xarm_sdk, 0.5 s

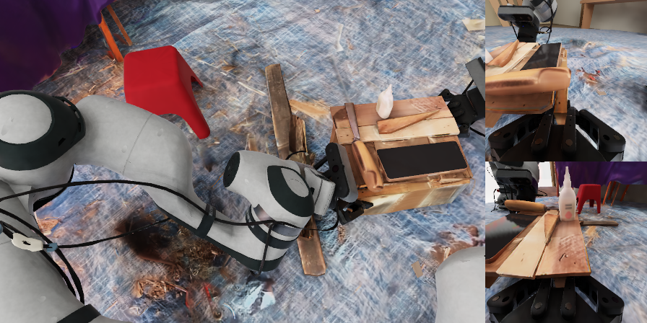R 513 -431 77, 0 83 -55, 100 -1 0, 24. L 333 -239 80, -1 -81 -59, -100 0 2, 23. Camera 13 9 856, 51 2 -86, -9 -99 -8
right.set_servo_cartesian([512.6, -430.9, 76.6, -179.7, -56.6, 89.4])
right.set_gripper_position(229)
left.set_servo_cartesian([332.9, -238.7, 79.6, 178.2, -54.2, -88.7])
left.set_gripper_position(221)

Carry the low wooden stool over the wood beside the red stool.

right.set_servo_cartesian([513.6, -433.8, 95.5, -180.1, -56.7, 89.4])
right.set_gripper_position(0)
left.set_servo_cartesian([330.9, -243.5, 95.7, 179.2, -55.3, -89.9])
left.set_gripper_position(0)
